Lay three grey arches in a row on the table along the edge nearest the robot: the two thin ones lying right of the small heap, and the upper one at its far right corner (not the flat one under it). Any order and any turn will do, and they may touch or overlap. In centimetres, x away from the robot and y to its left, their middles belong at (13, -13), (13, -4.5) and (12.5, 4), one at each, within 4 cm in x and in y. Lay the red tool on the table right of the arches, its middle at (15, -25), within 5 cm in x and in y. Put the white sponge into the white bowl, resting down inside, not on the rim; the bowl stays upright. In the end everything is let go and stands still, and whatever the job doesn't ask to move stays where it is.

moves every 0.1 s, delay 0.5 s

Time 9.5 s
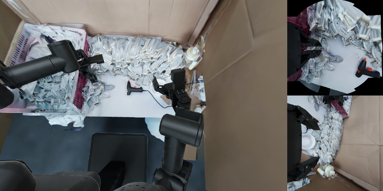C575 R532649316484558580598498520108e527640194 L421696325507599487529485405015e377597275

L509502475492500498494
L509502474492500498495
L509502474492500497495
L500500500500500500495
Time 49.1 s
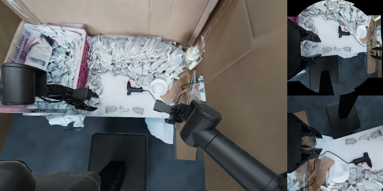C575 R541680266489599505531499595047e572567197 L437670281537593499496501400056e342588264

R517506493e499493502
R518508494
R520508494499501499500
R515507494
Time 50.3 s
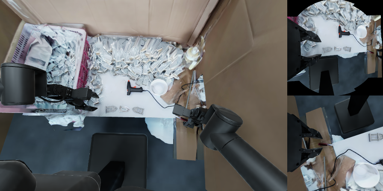C575 R567685260499600501534499594041e572562195 L437670281537593499496501400056e342588264

R501502497
R501502497
R500501497
R500501497
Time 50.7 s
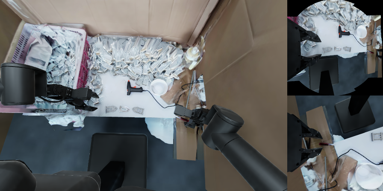C575 R569687260499600501534499594041e572563195 L437670281537593499496501400056e342588264

R500501497
R500501498
hold
hold
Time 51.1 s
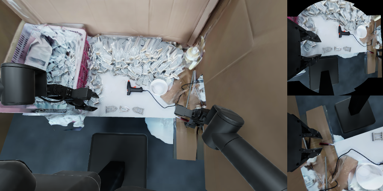C575 R569687260499600501534499594041e572563196 L437670281537593499496501400056e342588264

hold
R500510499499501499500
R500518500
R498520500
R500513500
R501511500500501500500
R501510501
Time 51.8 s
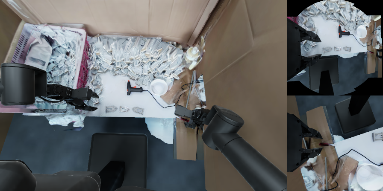C575 R570688259500600500534500594041e572564196 L437670281537593499496501400056e342588264

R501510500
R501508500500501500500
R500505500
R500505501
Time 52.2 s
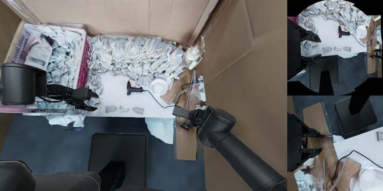C575 R569694259500600500535500594041e572568198 L437670281537593499496501400056e342588264

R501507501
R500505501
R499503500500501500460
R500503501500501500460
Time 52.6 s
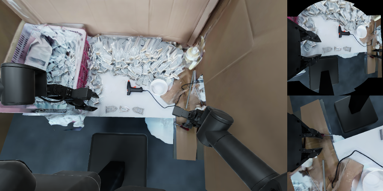C575 R569698259500600500535500594041e572571199 L437670281537593499496501400056e342588264

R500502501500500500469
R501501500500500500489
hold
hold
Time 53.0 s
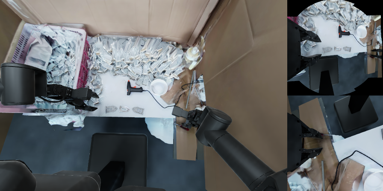C575 R569699259500600500536500593036e572572199 L437670281537593499496501400056e342588264

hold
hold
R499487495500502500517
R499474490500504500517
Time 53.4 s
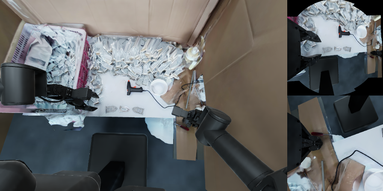C575 R569700259500600500536500593000e572572199 L437670281537593499496501400056e342588264

R500476487501504499528
R499486487501503499520
R498493485500502500513
R499495489500502500505
R499497491500502500507
R498499492500501500506
R499499493
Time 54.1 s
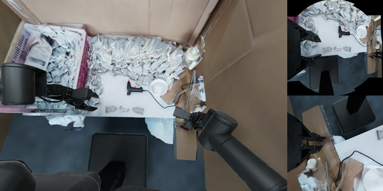C575 R569693255500600500541500591022e572565196 L437670281537593499496501400056e342588264

R499499495
R499500495500501500500
R499500494
R499500495
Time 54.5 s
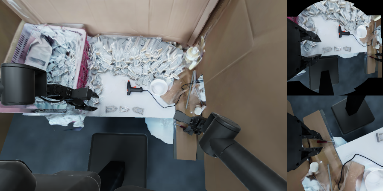C575 R568691250500600500544500590033e572561194 L437670281537593499496501400056e342588264

R499500496
R498500498
hold
hold
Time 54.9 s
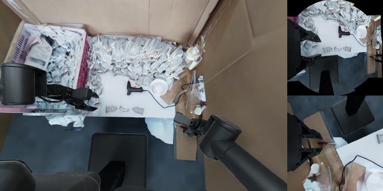C575 R568691248500600500544500590036e572560193 L437670281537593499496501400056e342588264

hold
hold
R500507500
R501513501501501500500
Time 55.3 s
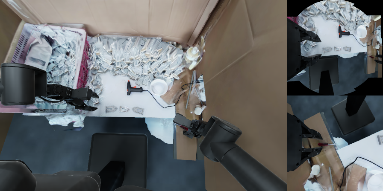C575 R568691247500600499545500589036e572559193 L437670281537593499496501400056e342588264

R500514500
R500509500
R500508500
R501508501
R501508500
R501505501
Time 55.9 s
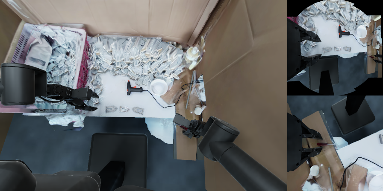C575 R568694247500600500545500589036e572561194 L437670281537593499496501400056e342588264

R500505501
R500506501
R500505500500501500463
R501504500500501500463
